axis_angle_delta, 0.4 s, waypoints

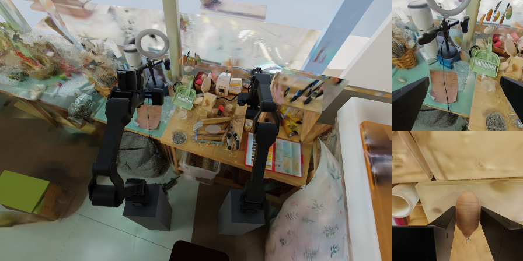R 469 -278 140, 7 -14 -99, 97 -22 10, 23. L 358 225 376, 79 -2 -62, -2 -100 0, 86. Camera -196 -16 1039, 50 3 -86, 6 -100 0

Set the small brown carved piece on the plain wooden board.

right position: 0.1 0.0 -1.3; rotation: -0.08 0.45 -0.89 0.2; gripper: 0.0
